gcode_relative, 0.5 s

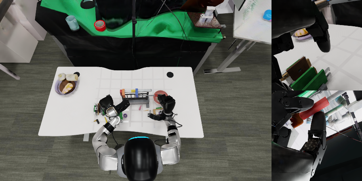R 365 -170 180, 90 40 -19, 24 -8 97, 12, tips -8 78 125, 2 99 124, -44 50 62. L 353 159 120, 13 -4 -99, -98 -15 -12, 81, tips -19 -38 126, -22 -133 125, -52 -47 58. Camera 1 3 1077, 42 -2 -91, -8 -100 -2

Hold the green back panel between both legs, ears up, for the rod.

T1 G91 G1 X0.0 Y0.0 Z0.0 A0.0 B0.0 C0.0 S0.0
T2 G91 G1 X-32.7 Y-0.8 Z-33.5 A0.8 B5.1 C-3.0 S86.8
